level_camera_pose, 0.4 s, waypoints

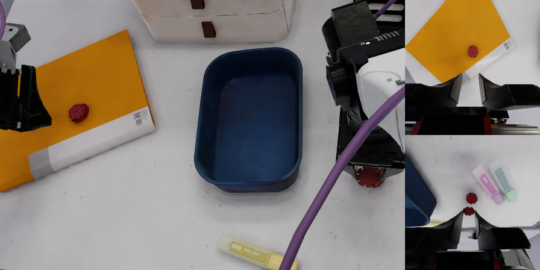R 56 633 266, 3 99 17, 98 1 -22, 30. L -456 580 403, 21 84 51, 93 -1 -36, 42. Camera 689, -24 85 47, 96 27 0
R514658316503599517598501478030 L386645351521584551593499464042

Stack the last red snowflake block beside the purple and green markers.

R516657316504598519597500475019 L386645351521584551593499463041
